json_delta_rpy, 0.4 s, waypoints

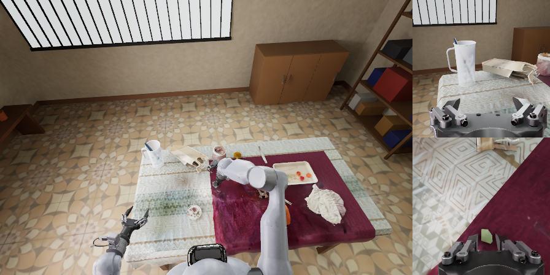R 602 -99 14, 16 14 -98, 64 -77 0, 31. L 413 334 198, 92 -24 -30, -25 -97 2, 90. Camera -44 1 1193, 68 -4 -73, -9 -100 -2

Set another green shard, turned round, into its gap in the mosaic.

{"right": {"position": {"x": 0.4, "y": 0.2, "z": -3.7}, "rotation": {"roll": 0.0, "pitch": 0.1, "yaw": 0.0}, "grip": 0.35}}
